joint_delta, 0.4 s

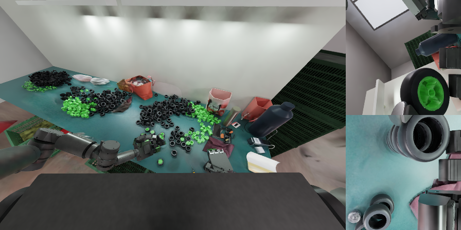R joints -149 98 -137 124 54 32 75, 250 -266 123, 0 0 -100, -87 50 0, 38, tips -59 -65 138, -69 -115 136, -40 -122 128, -6 -90 64. L joints -129 -63 -156 -111 -155 -57 -49, 350 80 273, 27 -73 63, 12 -62 -77, 36, tips -57 85 126, -65 136 125, -35 144 124, -11 105 32. Torso joints 96. Base. Camera 59 -1 829, 66 -1 -75, 0 -100 0

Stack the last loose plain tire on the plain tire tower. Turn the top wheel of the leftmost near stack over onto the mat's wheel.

R501500499498502504503496t500500500m500499501 L500500500500500500500498t500500500i500500500m500500500r500500500 B500500500
